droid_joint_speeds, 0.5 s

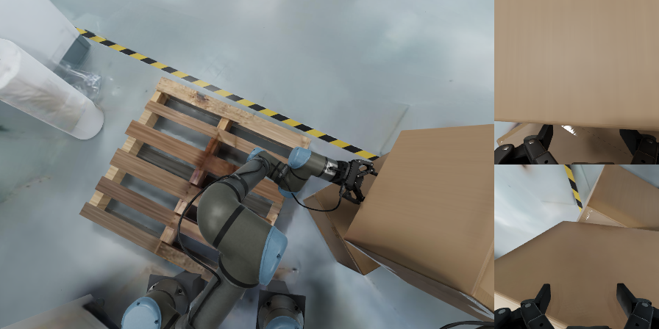R joints -163 -147 -33 -119 141 29, 291 -899 512, 64 51 -57, -75 56 -35, 88. L joints -118 -149 -84 9 22 49, 472 -486 380, -22 -94 -24, -96 25 -11, 88. Camera 302 -106 1326, 21 8 -97, 12 -99 -6

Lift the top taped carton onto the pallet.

[0.01, -0.03, 0.04, -0.07, 0.01, -0.05, 0.00, 0.00, 0.00, 0.00, 0.00, 0.00, 0.00, 0.00]
